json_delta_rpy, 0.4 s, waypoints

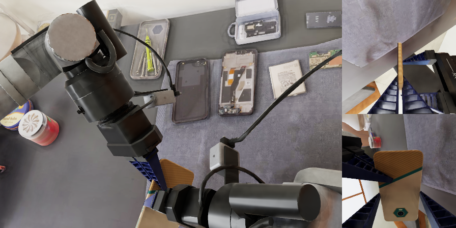R 243 48 119, 20 83 -53, -13 -51 -85, 78. L 282 57 131, -57 -35 -75, -19 -83 53, 8. Camera 141 -213 722, 39 38 -84, 11 -92 -37

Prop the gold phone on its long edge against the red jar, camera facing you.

{"right": {"position": {"x": 0.0, "y": 0.1, "z": 0.2}, "rotation": {"roll": 0.1, "pitch": 0.0, "yaw": 0.0}, "grip": 1.00}, "left": {"rotation": {"roll": -0.1, "pitch": -0.1, "yaw": -0.1}, "grip": 0.00}}
